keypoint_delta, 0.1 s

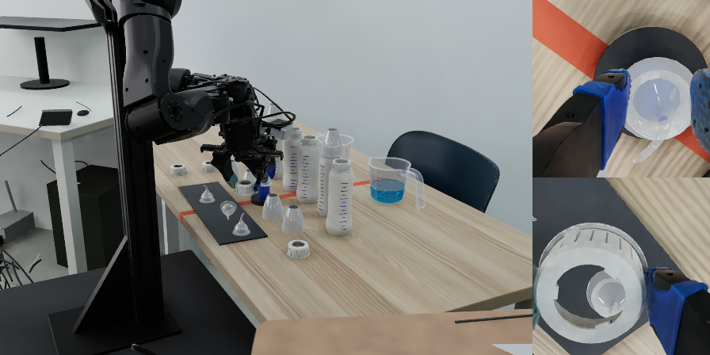R -43 417 1108, 9 96 25, 95 -1 -32, 38. L 1 446 1239, 35 92 -20, -50 0 -87, 22. Camera 508, 0 34 94, 100 0 0

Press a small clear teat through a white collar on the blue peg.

R500500500516500494484501505 L500500500502500504498500496
